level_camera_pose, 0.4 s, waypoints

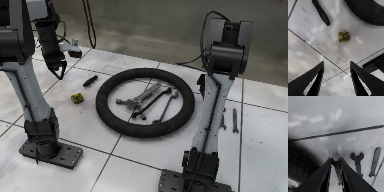R 256 611 681, 0 100 1, 89 0 -45, 24. L -329 505 717, 0 100 -1, 48 0 -88, 64. Camera 641, 0 66 75, 100 0 0
R564653420500600501589500455024 L418626429500600499548500412064

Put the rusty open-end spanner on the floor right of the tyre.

R564656418499600498589500455000 L418626429500600500548500412064
